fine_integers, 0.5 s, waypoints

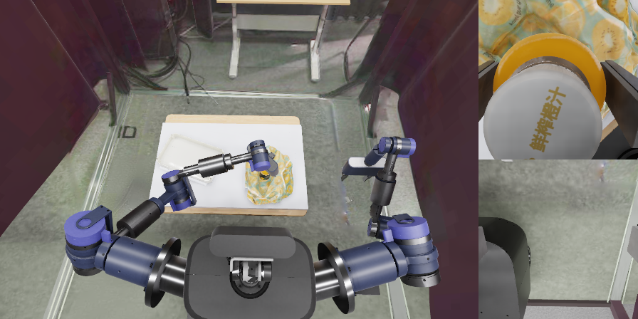R 411 -475 185, 2 1 -100, 1 -100 -1, 90. L 468 -86 163, 17 -19 -97, -73 -69 0, 60. Camera -122 16 1380, 46 2 -89, 2 -100 -1
41136,-47457,18533,-31321,-137,-269,8964,46849,-8605,16317,27701,-11968,3528,6035

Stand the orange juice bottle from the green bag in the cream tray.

41233,-47656,18533,-31319,-115,-285,8964,49185,-2374,25755,27682,-11996,3663,1985
